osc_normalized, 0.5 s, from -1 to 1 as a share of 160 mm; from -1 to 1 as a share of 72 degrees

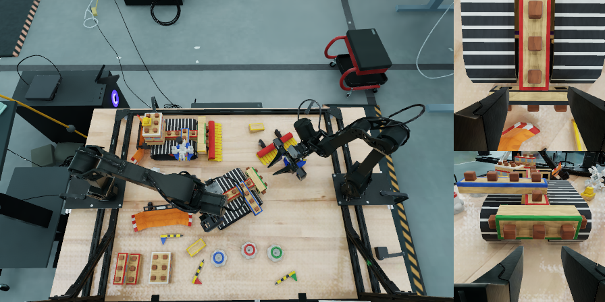R 68 -161 78, -48 84 -26, 87 50 1, 30. L -76 81 123, 13 -21 -97, -86 -51 -1, 49. Camera -304 19 1016, 43 -1 -90, -1 -100 0

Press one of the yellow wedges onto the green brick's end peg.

[0.002, 0.002, 0.001, 0.002, 0.000, -0.001, 0.24, -0.559, 0.181, -0.105, 0.001, 0.007, 0.080, -0.24]
